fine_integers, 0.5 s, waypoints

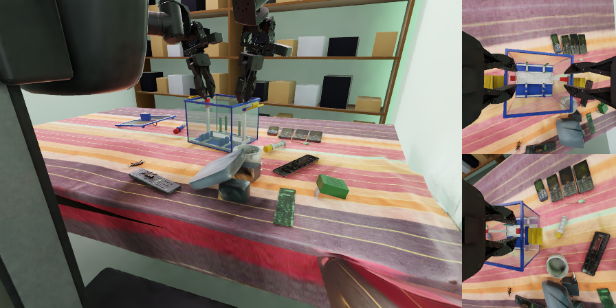R 505 -184 171, 6 19 -98, -96 29 0, 35. L 556 -22 171, -8 -30 -95, -96 29 -1, 34. Camera -361 -415 321, 88 28 -38, 31 -95 0
50540,-18378,17094,-17733,23852,1828,3480,55593,-2210,17094,17152,-23094,2823,3420

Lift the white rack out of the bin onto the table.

50575,-18409,15186,-17727,23850,1814,3448,55511,-2291,15131,17112,-23121,2792,3362
